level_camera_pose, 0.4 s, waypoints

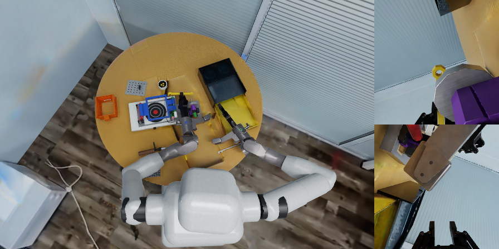R 176 1077 452, -49 11 86, -35 -93 -8, 25. L -32 1090 528, -17 0 99, -32 95 -5, 10. Camera 1227, 0 95 31, 100 0 0
R544769363451511586465407492025 L492773382483500599468595495010

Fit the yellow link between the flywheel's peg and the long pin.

L491778382482501598468595494000
